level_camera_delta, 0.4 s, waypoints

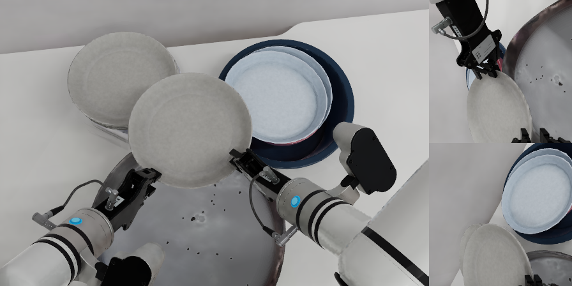R 36 742 226, -46 70 54, 56 70 -44, 4. L -92 729 193, 37 71 60, -37 71 -60, 19. Camera 939, 0 95 33, 100 0 0

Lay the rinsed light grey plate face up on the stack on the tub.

R499498501500500500496 L504509508500500500501
